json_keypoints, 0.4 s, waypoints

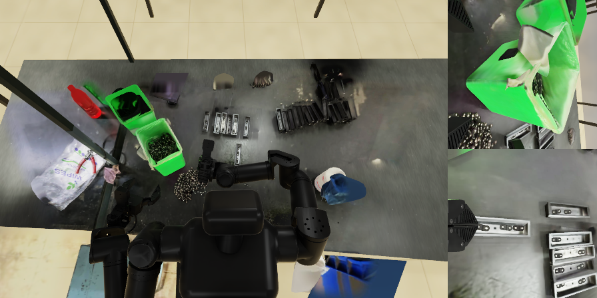R 410 88 33, 51 6 -86, -13 -98 -14, 0. L 268 343 137, 79 -22 -58, -28 -96 -1, 108. Camera 0 27 1201, 37 -2 -93, -2 -100 2
{"right": {"points": [348.8, 81.3, 135.6, 411.2, 97.7, 33.9, 408.7, 78.1, 31.1]}, "left": {"points": [174.1, 370.3, 206.5, 250.6, 282.1, 137.0, 286.3, 404.8, 137.9]}}

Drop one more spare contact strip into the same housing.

{"right": {"points": [345.1, 82.1, 166.6, 406.9, 98.8, 64.6, 404.4, 79.2, 61.8]}}
